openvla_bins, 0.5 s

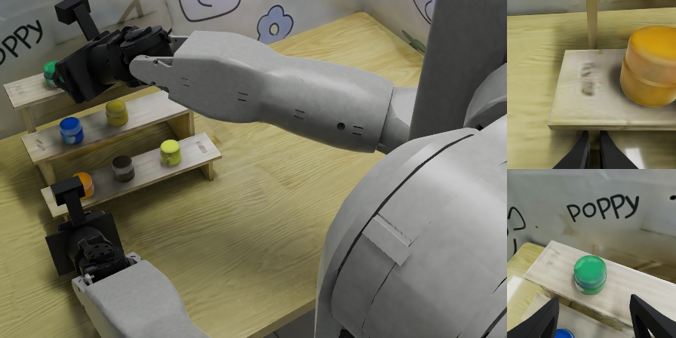R -278 -153 1130, -68 -1 73, 61 -55 57, 58. L -289 89 1168, -44 -26 86, 88 -34 34, 8. Base. Camera 909, 0 -71 -71

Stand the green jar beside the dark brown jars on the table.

117 129 143 129 130 129 164 128 128 128 128 128 128 0 128 128 128
